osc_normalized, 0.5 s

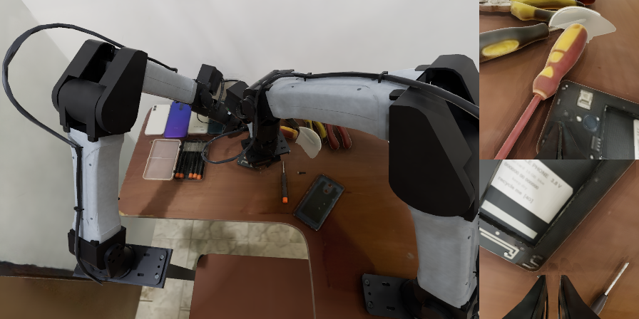R 272 4 30, -1 -1 -100, 38 -93 1, 11. L 403 42 21, -4 -87 -49, -99 -5 16, 0. Camera -17 7 542, 50 11 -86, 11 -99 -6

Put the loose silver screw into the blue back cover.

[-0.004, 0.003, 0.001, 0.000, 0.000, 0.000, 0.78, 0.000, -0.003, 0.002, 0.000, 0.000, 0.000, 1.00]
